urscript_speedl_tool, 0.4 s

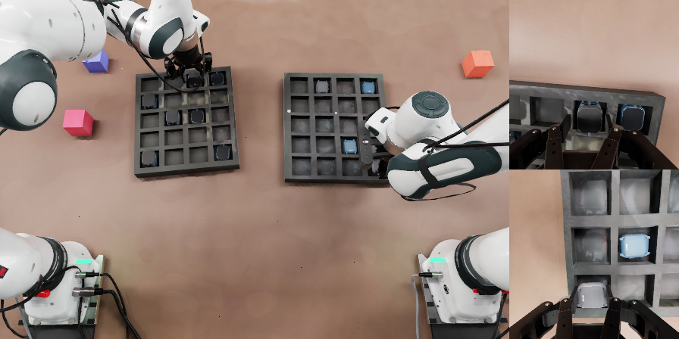R 344 980 370, 0 100 0, 1 0 100, 45. L -206 974 667, 0 100 -1, 99 0 16, 57. Camera 1028, -1 94 34, 100 1 0

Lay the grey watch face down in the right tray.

speedl(in_tool([0.001, 0.000, 0.000, 0.00, 0.00, 0.00]), a=5) # right
rq_move(241) # right
speedl(in_tool([0.001, -0.001, 0.000, 0.00, 0.00, 0.00]), a=5) # left
rq_move(92) # left
